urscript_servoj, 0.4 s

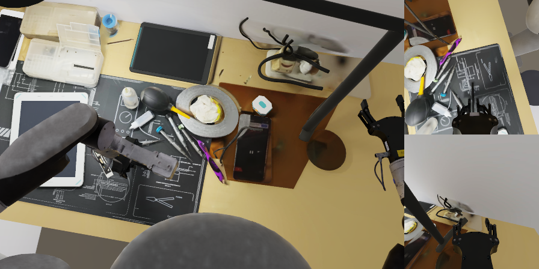R joints -17 15 25 -111 14 20 33, 463 -330 171, 94 27 -23, 27 -96 0, 69. L joints -23 58 47 -115 20 31 -78, 283 200 33, -4 -20 -98, -97 24 0, 16. Camera 126 10 1096, 22 3 -97, 15 -99 0
servoj([-0.3000, 0.2696, 0.4316, -1.9376, 0.2451, 0.3559, 0.5771]) # right
rq_move(0) # right
servoj([-0.4063, 1.0077, 0.8203, -2.0034, 0.3531, 0.5332, -1.3652]) # left
rq_move(195) # left

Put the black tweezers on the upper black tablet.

servoj([-0.4763, 1.0247, 0.9512, -1.9630, 0.2934, 0.5281, -1.2632]) # left
rq_move(194) # left
